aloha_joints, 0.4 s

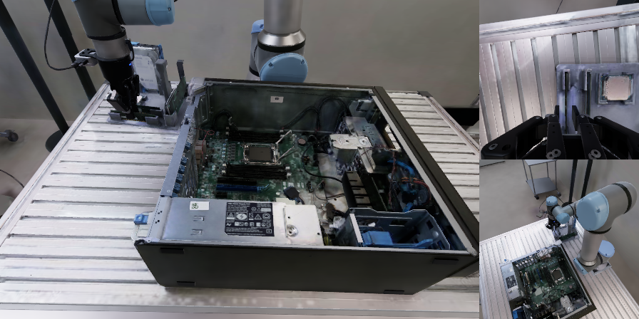R joints 6 -84 131 -136 -90 -167, 176 -396 37, 0 0 -100, -99 14 0, 24. Camera 767 -107 468, -69 3 -72, 0 100 4
[0.099, -1.466, 2.286, -2.381, -1.563, -2.906, 0.27]

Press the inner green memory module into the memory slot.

[0.098, -1.457, 2.291, -2.396, -1.562, -2.907, 0.27]
